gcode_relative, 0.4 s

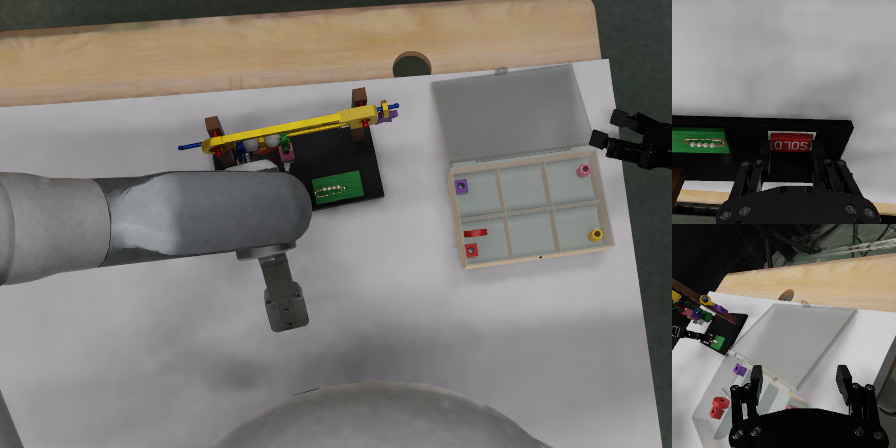R 429 -349 81, 51 79 -32, 49 -58 -65, 68. L 381 75 55, 24 2 -97, -14 99 -2, 37. Camera 133 11 1190, 19 -2 -98, -8 -100 0

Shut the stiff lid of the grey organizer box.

T1 G91 G1 X0.0 Y0.0 Z0.0 A0.0 B0.0 C0.0 S68.7
T2 G91 G1 X-16.8 Y-37.8 Z21.3 A-7.3 B6.7 C9.5 S17.8
